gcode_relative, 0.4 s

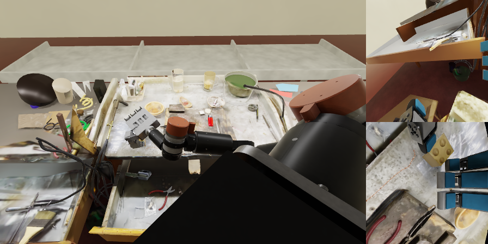R 637 -282 36, -3 -22 -97, -79 60 -12, 11, tips -99 -64 137, -98 -109 134, -54 -95 104, -30 -111 100. L 446 435 -153, 88 27 -40, 27 -96 -7, 144, tips -104 36 147, -157 205 127, -127 221 126, -94 234 127. Base. Head -44 45. Camera 110 -45 673, 51 -50 -70, -70 -71 -1

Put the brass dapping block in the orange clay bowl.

T1 G91 G1 X-0.9 Y0.0 Z11.4 A-0.1 B0.1 C0.0 S8.9
T2 G91 G1 X0.0 Y0.0 Z0.0 A0.0 B0.0 C0.0 S144.5
